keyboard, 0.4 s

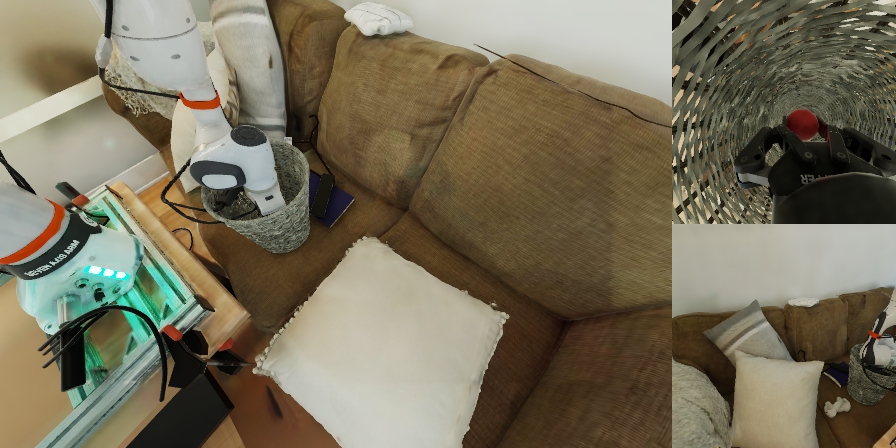R -284 655 384, -20 98 -5, 25 10 96, 54. Camera 719, -9 87 49, 99 10 0

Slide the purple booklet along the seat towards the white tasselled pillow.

> r66 z13
